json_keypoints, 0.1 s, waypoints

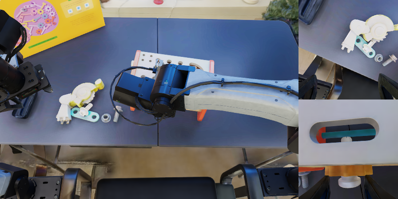R 225 14 120, 51 -1 -86, -22 -97 -12, 45. L 209 336 191, 16 -5 -99, 46 -88 12, 80. Camera -71 52 670, 48 -3 -88, -4 -100 1
{"right": {"points": [164.0, 15.3, 223.4, 232.4, 45.4, 124.1, 218.3, -17.4, 116.5]}, "left": {"points": [190.2, 341.5, 309.2, 232.5, 291.6, 196.8, 186.3, 379.7, 184.9]}}

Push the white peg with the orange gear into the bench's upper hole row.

{"right": {"points": [147.1, 11.8, 227.3, 217.3, 41.3, 129.0, 203.1, -22.1, 121.6]}, "left": {"points": [190.1, 341.3, 308.9, 232.6, 291.2, 196.8, 186.1, 378.5, 184.5]}}
